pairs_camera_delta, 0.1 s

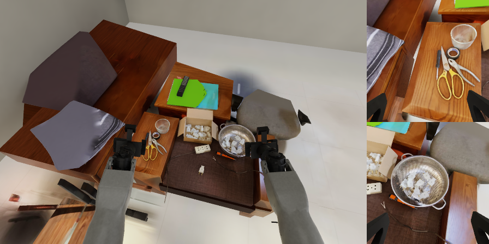R 346 101 851, 8 -24 97, 99 -10 -11, 89. L -238 90 843, -10 -24 96, 98 12 14, 89. Base. Camera 1080, 1 -60 -80

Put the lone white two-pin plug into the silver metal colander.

L: grip=+1 | base forward=+10 left=+0 turn_left=+0.7
